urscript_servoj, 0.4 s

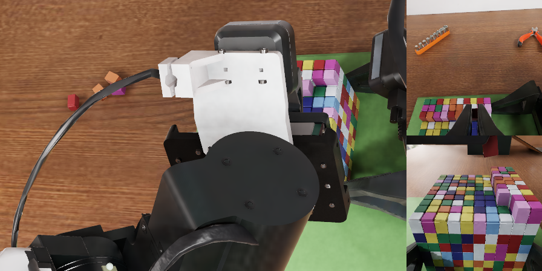R joints 15 135 48 58 -74 -28, 326 10 28, -2 99 -14, 100 2 0, 81. L joints -54 96 36 24 -50 -26, 324 30 113, 92 3 -39, 2 -100 -5, 6. Camera 25 -203 698, 37 41 -83, 18 -91 -37
servoj([0.2688, 2.3527, 0.8351, 1.0104, -1.2923, -0.4961]) # right
rq_move(38) # right
servoj([-0.9403, 1.6756, 0.6248, 0.4248, -0.8716, -0.4554]) # left
rq_move(239) # left

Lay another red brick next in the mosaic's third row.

rq_move(44) # right
servoj([-0.9114, 1.6369, 0.7345, 0.1136, -0.7418, -0.5984]) # left
rq_move(248) # left
